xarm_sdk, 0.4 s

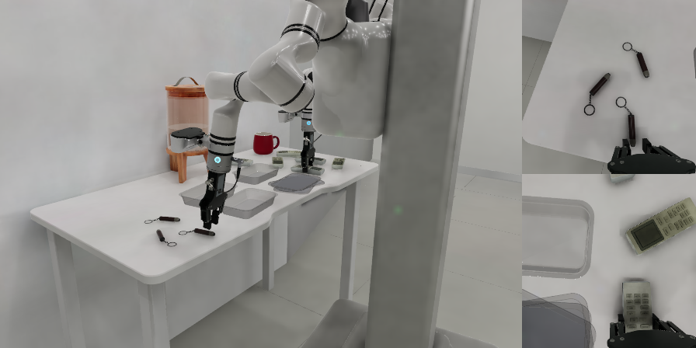R 268 -291 23, 0 0 -100, 9 -100 0, 43. L 206 332 41, 17 3 -98, 15 -99 0, 26. Camera -394 1014 425, 53 -80 -28, -83 -56 0
right.set_servo_cartesian([267.8, -291.0, 22.9, 179.9, 0.2, 5.0])
right.set_gripper_position(593)
left.set_servo_cartesian([205.7, 332.4, 40.6, 180.0, -10.0, 8.5])
left.set_gripper_position(351)

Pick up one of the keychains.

right.set_gripper_position(415)
left.set_servo_cartesian([207.0, 331.3, 28.6, 179.8, -10.1, 8.6])
left.set_gripper_position(339)
